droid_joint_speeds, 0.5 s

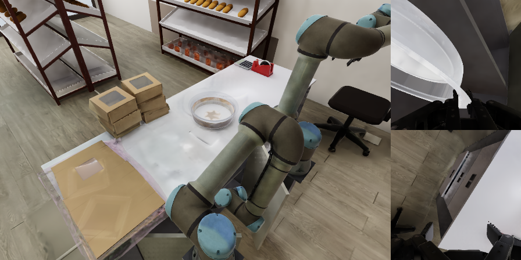R joints -10 -81 85 -95 -72 -39, 113 -891 689, 31 -6 -95, 83 50 24, 88. L joints -2 -25 139 -157 -52 -172, 293 153 155, 63 55 -54, -76 56 -32, 15. Camera -142 542 1275, 51 -52 -68, -71 -70 0

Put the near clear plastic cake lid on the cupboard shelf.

[0.00, 0.00, 0.00, 0.00, 0.00, 0.00, 0.00, 0.49, 0.39, -0.25, -0.20, 0.08, 0.09, 1.00]
